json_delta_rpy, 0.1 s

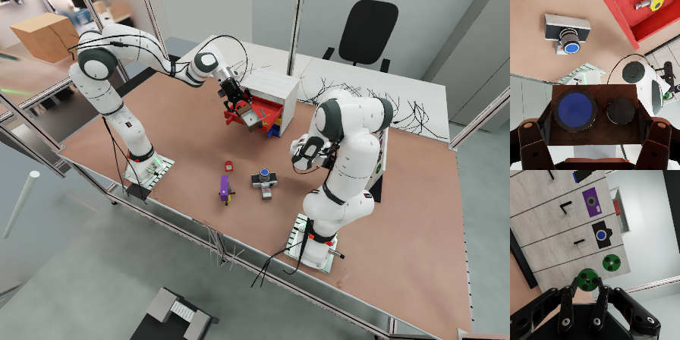R 317 -601 193, 3 -99 -10, -33 -11 94, 48. L 311 15 355, -27 -70 -66, 79 -55 26, 73. Camera -466 -403 1069, 53 25 -81, 43 -90 0

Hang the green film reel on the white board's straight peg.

{"right": {"position": {"x": -0.3, "y": -1.5, "z": -0.2}, "rotation": {"roll": -0.1, "pitch": -0.2, "yaw": 0.5}, "grip": 0.09}, "left": {"grip": 0.37}}
